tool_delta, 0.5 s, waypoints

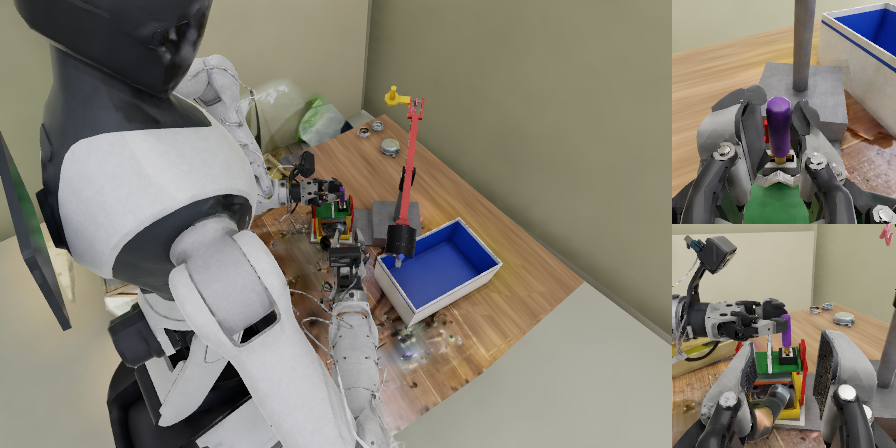R 29 691 469, -4 -24 97, 100 0 4, 40. L 12 750 654, 99 5 9, 9 0 -100, 15. Camera 919, 0 81 58, 100 0 0

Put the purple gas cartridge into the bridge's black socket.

R500500500500500500502 L495500497500499500511
